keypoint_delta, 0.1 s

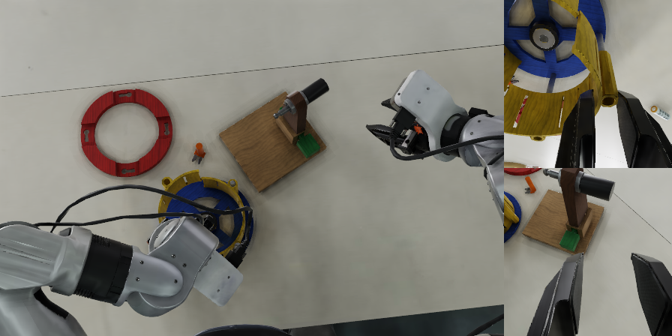R 168 766 273, -63 64 44, 56 -1 83, 33. L -106 820 111, -22 96 15, -62 -2 -79, 15. Camera 919, 0 97 26, 100 0 0

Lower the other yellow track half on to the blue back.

R500500500498500496502500504 L500520501509501514491500490
